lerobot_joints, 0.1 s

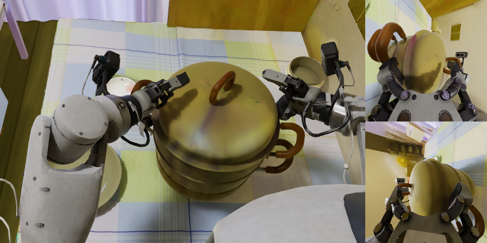R joints -81 -86 88 -121 -29 28 63, 450 -71 278, 64 68 -35, 2 -48 -88, 121. L joints 85 -71 -93 -123 14 30 -60, 433 145 277, 62 -65 -44, 5 -53 85, 121. Camera -4 200 852, 54 -12 -83, -7 -99 10
{"right_j1.pos": -80.6, "right_j2.pos": -85.6, "right_j3.pos": 87.6, "right_j4.pos": -121.3, "right_j5.pos": -28.6, "right_j6.pos": 28.4, "right_j7.pos": 63.0, "right_grip.pos": 100, "left_j1.pos": 84.8, "left_j2.pos": -71.4, "left_j3.pos": -93.4, "left_j4.pos": -123.0, "left_j5.pos": 13.5, "left_j6.pos": 30.0, "left_j7.pos": -60.5, "left_grip.pos": 100}

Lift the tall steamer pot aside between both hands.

{"right_j1.pos": -75.1, "right_j2.pos": -86.1, "right_j3.pos": 87.9, "right_j4.pos": -116.1, "right_j5.pos": -26.7, "right_j6.pos": 26.6, "right_j7.pos": 63.9, "right_grip.pos": 100, "left_j1.pos": 78.8, "left_j2.pos": -72.9, "left_j3.pos": -89.9, "left_j4.pos": -118.4, "left_j5.pos": 13.8, "left_j6.pos": 29.8, "left_j7.pos": -60.0, "left_grip.pos": 100}
